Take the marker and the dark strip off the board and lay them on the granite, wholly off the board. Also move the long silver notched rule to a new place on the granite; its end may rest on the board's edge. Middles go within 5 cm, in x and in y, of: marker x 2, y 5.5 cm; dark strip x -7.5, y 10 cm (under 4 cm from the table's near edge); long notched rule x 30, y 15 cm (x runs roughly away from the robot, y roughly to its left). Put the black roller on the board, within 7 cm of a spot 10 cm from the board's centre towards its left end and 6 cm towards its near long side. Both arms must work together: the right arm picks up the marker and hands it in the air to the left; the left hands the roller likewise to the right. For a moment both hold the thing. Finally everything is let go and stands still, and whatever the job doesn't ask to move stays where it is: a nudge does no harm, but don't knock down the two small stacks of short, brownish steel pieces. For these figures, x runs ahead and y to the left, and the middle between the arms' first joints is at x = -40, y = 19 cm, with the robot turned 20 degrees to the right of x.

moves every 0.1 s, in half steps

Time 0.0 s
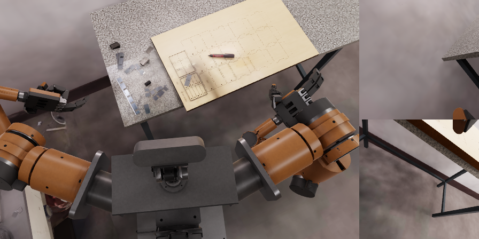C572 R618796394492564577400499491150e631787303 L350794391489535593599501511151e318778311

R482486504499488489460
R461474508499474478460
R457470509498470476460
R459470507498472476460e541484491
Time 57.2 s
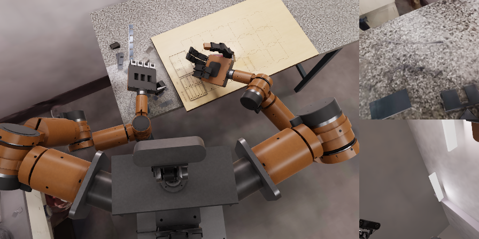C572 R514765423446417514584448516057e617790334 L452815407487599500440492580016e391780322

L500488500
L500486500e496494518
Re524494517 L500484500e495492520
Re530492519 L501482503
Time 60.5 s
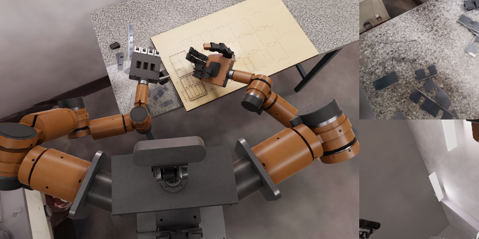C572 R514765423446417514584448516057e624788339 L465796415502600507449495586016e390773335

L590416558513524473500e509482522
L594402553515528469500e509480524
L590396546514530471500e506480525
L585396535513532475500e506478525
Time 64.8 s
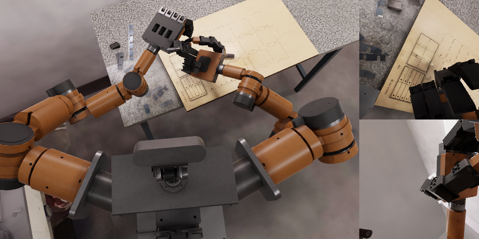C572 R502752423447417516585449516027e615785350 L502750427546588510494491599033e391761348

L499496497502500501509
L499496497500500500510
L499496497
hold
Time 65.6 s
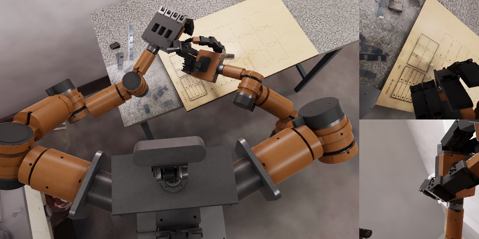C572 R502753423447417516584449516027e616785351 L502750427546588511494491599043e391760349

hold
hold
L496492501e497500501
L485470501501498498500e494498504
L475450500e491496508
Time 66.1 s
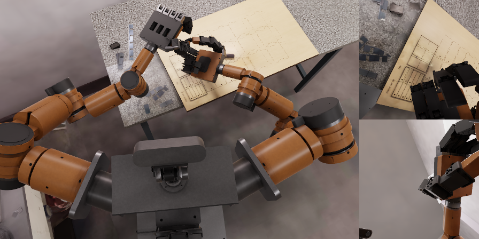C572 R502753423447417516584449516027e616785351 L500745427546588511493491599043e390760349

L473444493e490494509
L476452490498502499500e490494509
L486470491e494496506
L495488496e497498501
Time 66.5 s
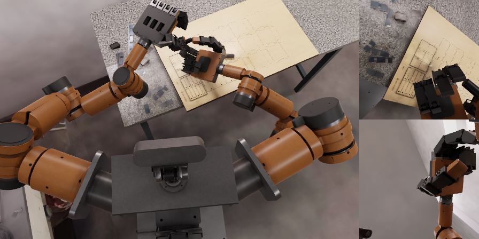C572 R502753423447417516584449516027e616785351 L496738425547588510494492599043e389759351

hold
hold
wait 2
R498500499503498497500e501498503
R498504495511498491500e504496506
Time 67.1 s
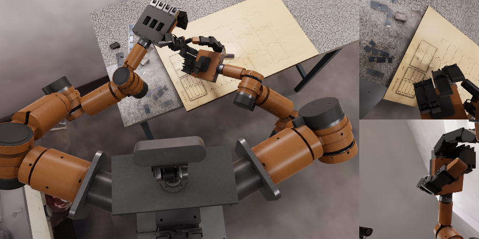C572 R501752423445418513583447515027e616784351 L495737425547588510494492599043e388759351

R496508488520496484500e510496508
R494518481530492474500e513494511
R493524477539490467500e516492514
R494532475545490460500e518490515
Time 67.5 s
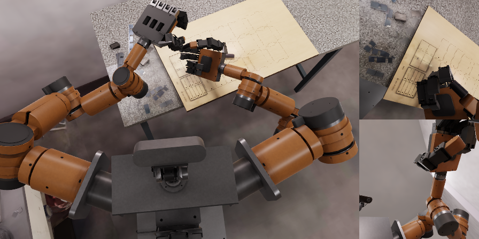C572 R500757418428431490569428504027e619783354 L495737425547588510494492599043e388759351

R499542472552488454500e522488516
R503556472555486449500e525486519
R510566476557484443500e527484520
R521574482561484438500e527482520
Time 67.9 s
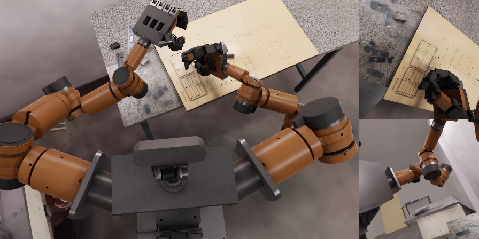C572 R501770412412477459536410473027e624780358 L495737425547588510494492599043e388759351

R533578490562484437500e529482520
R543582498561482434500e530480519
R555580506559484431500e528480518
R565574514559486433500e528480516
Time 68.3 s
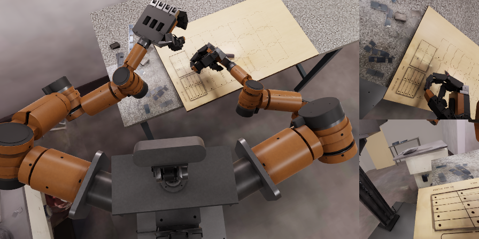C572 R512787412423543453497424435027e630776362 L495737425547588510494492599043e388759351

R573564521556486435500e531478515
R579556527552486435500e528478516
R579542529549488438500e525480513
R578530531547492442500e521482512
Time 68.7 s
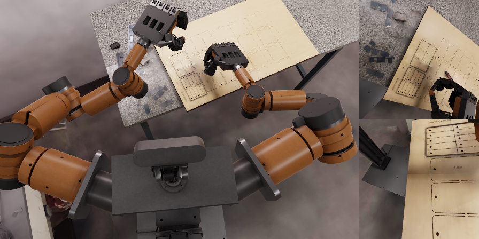C572 R527798417456584470478457412027e636772364 L495737425547588510494492599043e388759351

R574520530541492448500e520482509
R567512527535494453500e521484507
R557504524530496462500e514486507
R545500517523496470500e515488505
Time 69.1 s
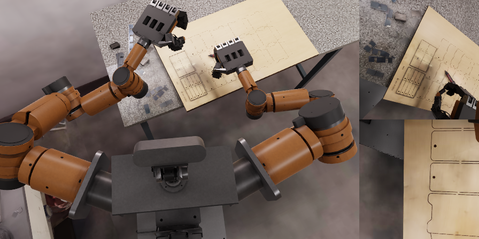C572 R541800423490599495473493404027e640768366 L495737425547588510494492599043e388759351

R533500514516498478500e509492503
R518498508510498489500e506496502
R508498503504500495500e503498499
hold
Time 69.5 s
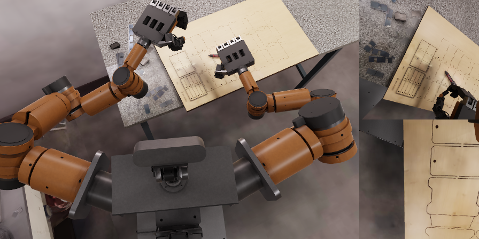C572 R546800425501600503474504403027e641767366 L495737425547588510494492599043e388759351

hold
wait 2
R499516502e502504494
R499544502e503510486
R503552499e503512484
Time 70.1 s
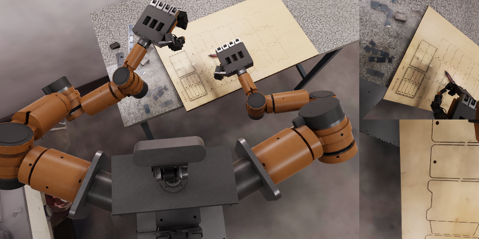C572 R546804426501600503474503404027e641768365 L495737425547588510494492599043e388759351

R503528499e503506491
R501506498
hold
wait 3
R499506502
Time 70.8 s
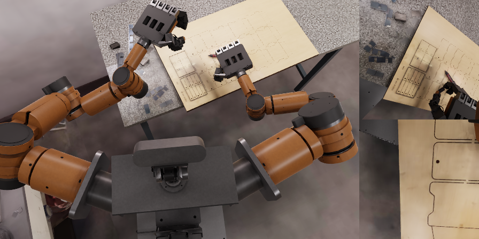C572 R546808425501600503474503403027e641769364 L495737425547588510494492599043e388759351

R499510502
R500504500500500500520
R501498498500500500520
R501494498500500500506
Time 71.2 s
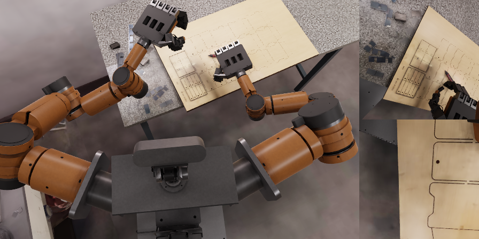C572 R546808425501600503474503403046e641769364 L495737425547588510494492599043e388759351

R499492497
R499488497
R500486500e503506492
R500456500500500500505e501504496
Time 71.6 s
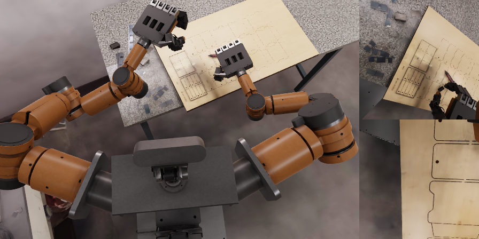C572 R546806425501600503474504403045e641770364 L495737425547588510494492599043e388759351

R501428498499500502505
R498452499
R497488501
hold
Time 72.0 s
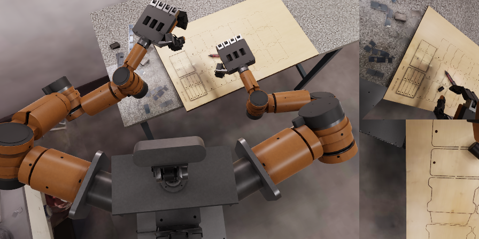C572 R546797425501600503474503403050e641769365 L495737425547588510494492599043e388759351

hold
R497498508503496499500e504492506
R492494525506490500500e518476517
R491492544511482499500e535454529
R502498556511478498500e547436535
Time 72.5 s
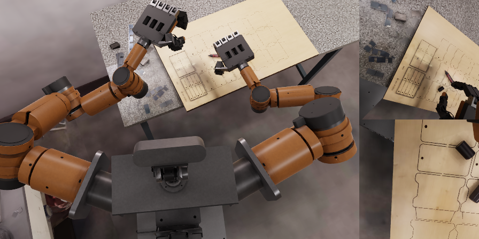C572 R544796431499600508485508402050e646762369 L495737425547588510494492599043e388759351

R522508560508478494500e553424531
R543518561504480489500e553422524
R559522556498486487500e548428514
R561520544494492487500e540442507
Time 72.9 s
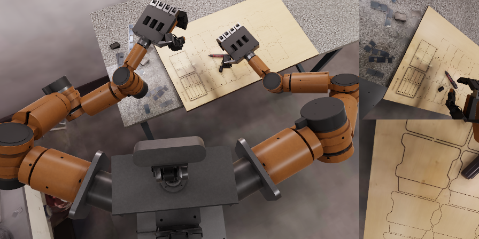C572 R550800441503600509498509400050e655748373 L495737425547588510494492599043e388759351

R545514528496496492500e525462502
R519504513e510486501
R505500504
hold
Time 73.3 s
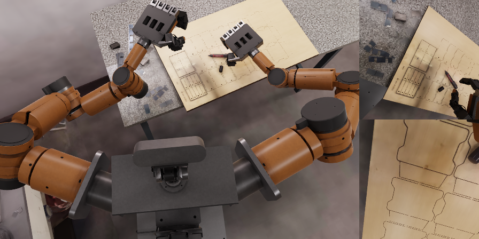C572 R556801444507600507500507400050e658744374 L495737425547588510494492599043e388759351

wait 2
R499514502e496508501
R497542503e486522497
R497550501e485526495
R500526500e492514497
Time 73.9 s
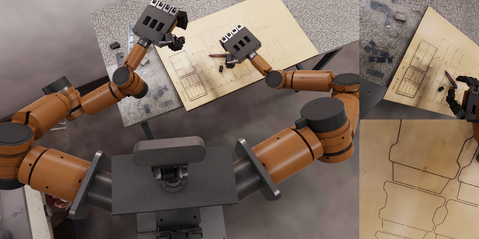C572 R556808445506600507500507400050e656747373 L495737425547588510494492599043e388759351

R500506500
hold
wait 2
R501504498499502497490
R501510498499502497490
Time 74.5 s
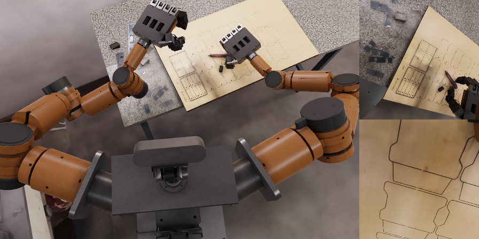C572 R556809445508599507499507400038e656748373 L495737425547588510494492599043e388759351

R499510497500500500491
R500508500500500500491
R500504500500500500488
R500502500500500500489
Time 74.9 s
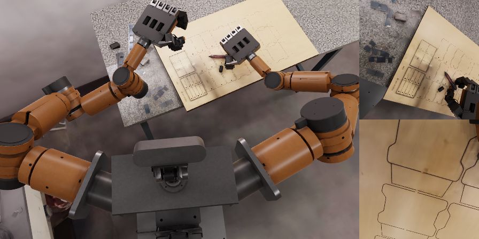C572 R556810445508599507499507400018e655748373 L495737425547588510494492599043e388759351

hold
hold
R500494500
R500488500
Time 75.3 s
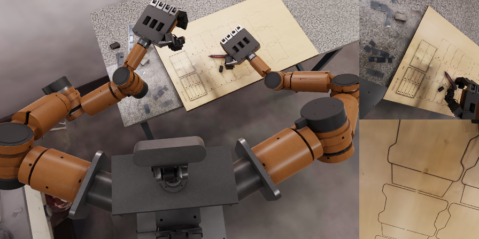C572 R556810445508599507499507400017e656748373 L495737425547588510494492599043e388759351

R500458500
R500430500
R500422500
R498422499
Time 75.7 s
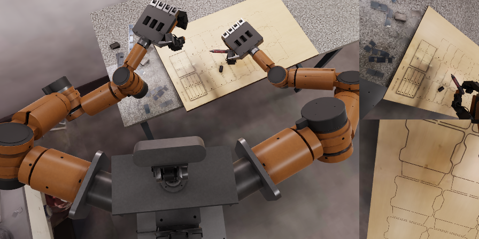C572 R556798444508599507499507400017e658744374 L495737425547588510494492599043e388759351

R497454501
R499488502
hold
hold
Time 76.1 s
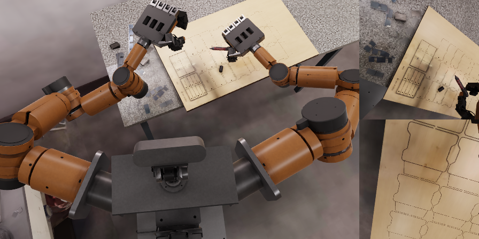C572 R556793445508599507499507400017e659742374 L495737425547588510494492599043e388759351

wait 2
L500500500501502503500e499498502
L502506501504504506500e497500501
L501512503509506511500e493502502
L501520504511508517500e491502501
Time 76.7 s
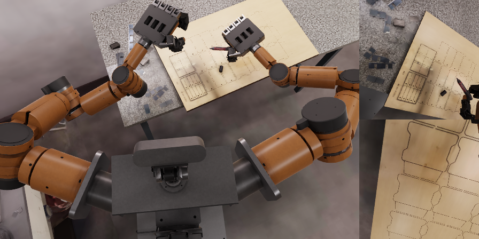C572 R556793445508599507499507400017e659742374 L496739426541590513498486599043e387759351

L501524504514510520500e489504501
L498528506519514524500e487506502
L497530508523516525500e482506502
L496532507524516527500e482506502
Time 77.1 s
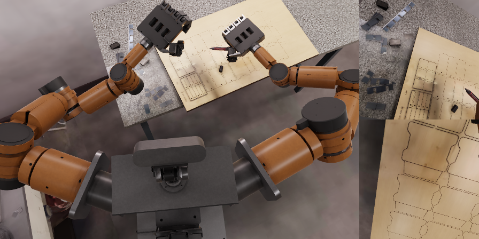C572 R556793445508599507499507400017e659742374 L496744427528593522511474596043e385760351

L493534508528518529500e480506502
L494532506531522527500e478508501
L489534507535522529500e478508501
L489530501535522527500e477508500
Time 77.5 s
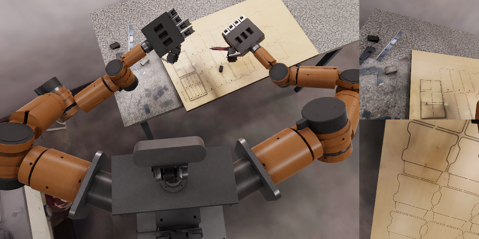C572 R556793445508599507499507400017e659742374 L494752427511588545536454581043e380762352

L486528504540522526500e477508500
L485524501541524522500e477506500
L487520494540526518500e475506500
L486516491541524516500e475506500
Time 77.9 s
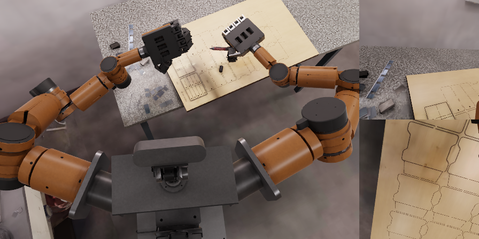C572 R556793445508599507499507400017e659742374 L492756427508573568556440558043e375763352

L483512488538524513500e477506500
L482508483539524511500e477504500
L481504481538522507500e477504500
L482502477535522503500e479504499
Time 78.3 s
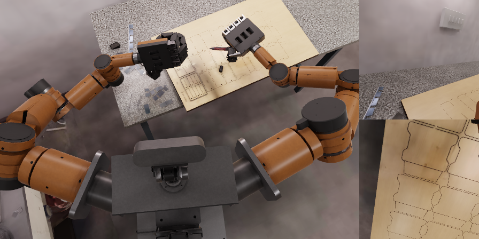C572 R556793445508599507499507400017e659742374 L488757423519547586569432522043e370764352

L481500476531520502500e481504500
L481498476528518499500e484502499
L482496479524516498500e485502499
L484496480520514498500e487502500
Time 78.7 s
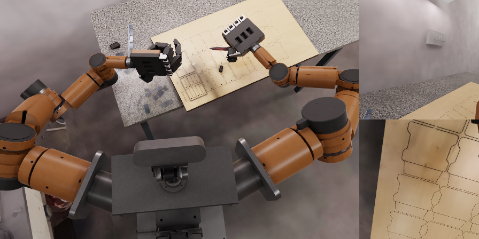C572 R556793445508599507499507400017e659742374 L484756417531529591570429498043e366765352

L485496482517510499500e490502499
L489498488511508498500e492502499
L494498494507504498500e496500501
Le498500499
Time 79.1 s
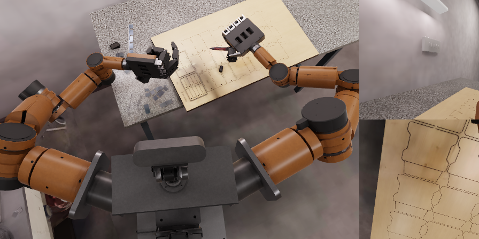C572 R556793445508599507499507400017e659742374 L482755415536521591569429489043e365765352

hold
hold
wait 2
R494500498497500501500e497504501
R482502496492502506500e490510503
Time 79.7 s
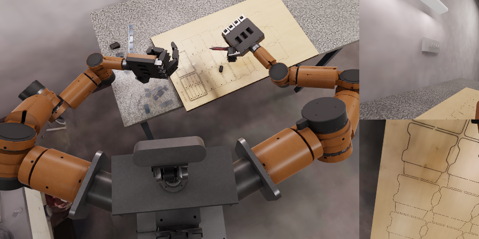C572 R555793444507600505499505400017e658743374 L482755415536521591569429489043e365765351

R464504494485502514500e482520504
R447504488476502519500e473528505
R434504484469502523500e464536507
R418500474462502529500e458542505
